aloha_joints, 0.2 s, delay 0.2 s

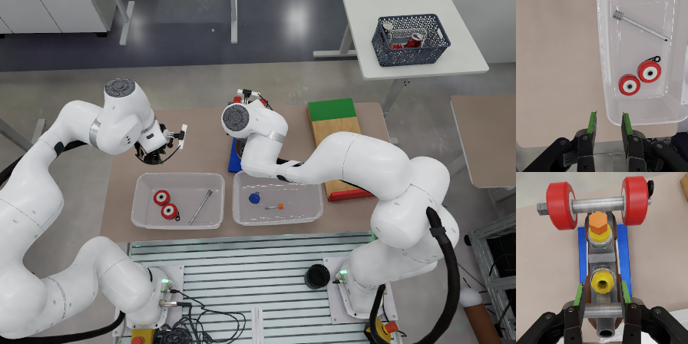R joints 7 4 42 -112 -34 127 79, 482 13 224, 48 -7 -88, -16 -99 -1, 43. L joints -44 -36 22 -136 13 102 73, 367 302 253, 0 0 -100, -99 15 0, 32. Camera -146 5 1179, 43 -3 -90, -5 -100 1
[-0.771, -0.626, 0.381, -2.368, 0.230, 1.785, 1.277, 0.37, 0.127, 0.066, 0.732, -1.957, -0.591, 2.220, 1.378, 0.49]

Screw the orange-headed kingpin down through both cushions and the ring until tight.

[-0.771, -0.626, 0.381, -2.368, 0.230, 1.785, 1.277, 0.37, 0.136, 0.011, 0.738, -1.944, -0.525, 2.168, 0.979, 0.49]
